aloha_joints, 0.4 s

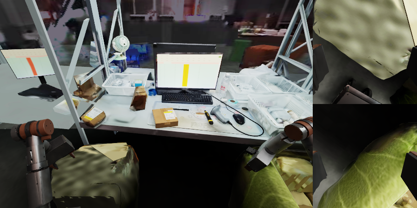R joints -78 53 103 -119 40 116 -20, 578 -448 100, 28 1 -96, 62 -77 17, 72. L joints -115 -107 75 -120 23 120 -26, 587 443 108, 31 -1 -95, 61 -76 21, 72. Torso joints 503. Base. Camera 146 1 721, 83 0 -55, 0 -100 -1
[-2.002, -1.869, 1.302, -2.095, 0.395, 2.087, -0.461, 1.00, -1.367, 0.928, 1.802, -2.071, 0.703, 2.027, -0.352, 1.00, 0.503, 0.000, 0.000, 0.000]

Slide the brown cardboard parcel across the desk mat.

[-2.002, -1.869, 1.302, -2.095, 0.395, 2.087, -0.461, 1.00, -1.367, 0.929, 1.802, -2.070, 0.703, 2.027, -0.352, 1.00, 0.503, 0.020, -0.003, 0.031]
